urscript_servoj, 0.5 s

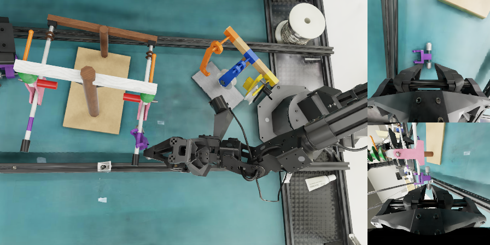R joints 31 -3 54 70 -36 46, -89 -90 110, 16 85 -50, -5 -50 -87, 14. L joints 26 -10 62 -12 25 26, 94 243 14, 5 -27 -96, -98 -18 0, 37. Camera -171 -3 758, 22 -22 -95, -3 -97 22
servoj([0.5347, -0.0545, 0.9358, 1.2272, -0.6296, 0.7998]) # right
rq_move(209) # right
servoj([0.4566, -0.1719, 1.0764, -0.2021, 0.4300, 0.4606]) # left
rq_move(138) # left

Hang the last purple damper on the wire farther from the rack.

servoj([0.6801, 0.1329, 0.7163, 1.6549, -0.9655, 0.5794]) # right
rq_move(255) # right
rq_move(140) # left
